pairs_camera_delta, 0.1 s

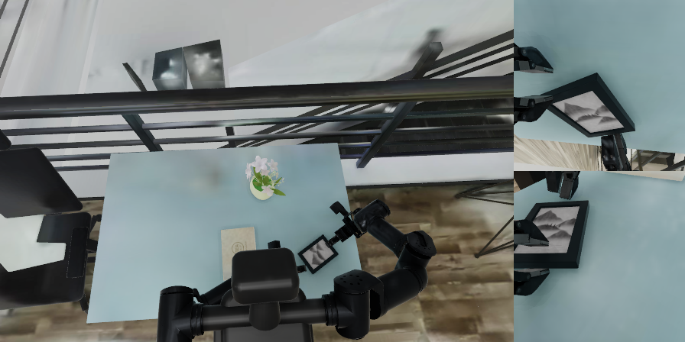R 339 330 1363, -50 62 61, 66 -19 73, 29. L 195 439 1320, 71 15 69, 68 -38 -63, 29. Camera 1416, -1 -38 -93

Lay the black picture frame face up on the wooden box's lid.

R: position x=-18 y=+12 z=-5 rotation rx=-0.2 ry=-0.2 rz=+0.1 grip=+1 | L: position x=+5 y=-4 z=+2 rotation rx=+0.1 ry=+0.0 rz=+0.1 grip=+1
